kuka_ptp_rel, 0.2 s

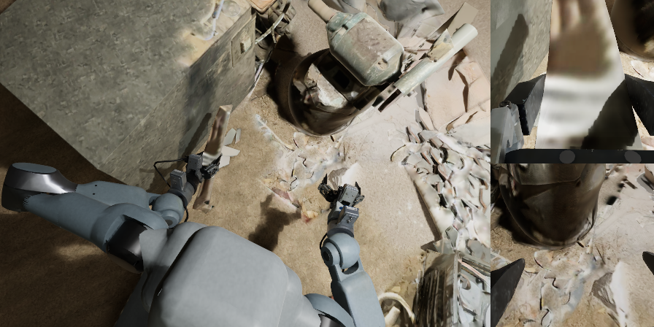R joints -86 38 19 137 59 -31 38, 420 -213 373, 81 12 -57, 15 -99 0, 101. L joints 87 -13 14 -141 -64 -21 -58, 312 234 325, 80 -2 -60, 13 -97 21, 66. Camera 115 6 1428, 20 9 -98, 42 -91 0

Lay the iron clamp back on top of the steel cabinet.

L: PTP_REL {A1 1.06, A2 9.17, A3 -4.52, A4 -0.60, A5 -3.19, A6 -4.85, A7 7.18}
L: GRIP(25.6)
